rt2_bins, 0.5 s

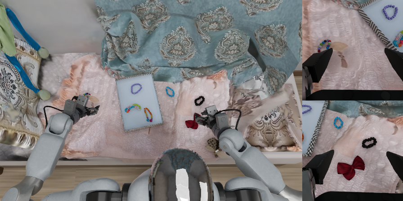R 438 -199 201, 70 21 -68, 29 -96 0, 89. L 502 388 164, 64 -26 -73, -37 -93 1, 87. Camera -25 53 1427, 39 1 -92, 0 -100 -1

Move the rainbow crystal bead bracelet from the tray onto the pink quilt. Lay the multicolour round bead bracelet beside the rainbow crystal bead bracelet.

0 143 221 84 120 152 131 54 186 176 72 142 162 110 63
